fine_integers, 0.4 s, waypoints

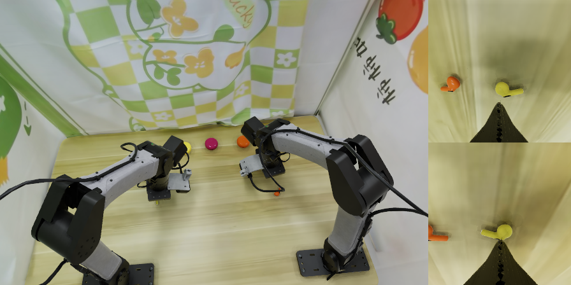R 294 -180 36, 6 -21 -98, 99 16 3, 0. L 241 203 46, 5 22 -97, -99 -10 -8, 0. Camera -86 36 855, 53 -3 -85, -8 -100 -1
29442,-18042,3562,19148,22456,-1746,0,24068,20276,4647,-21879,19594,1595,0

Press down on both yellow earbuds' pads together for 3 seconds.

29770,-17973,2825,18499,22506,-1829,0,23960,20490,2902,-21449,19783,2184,51
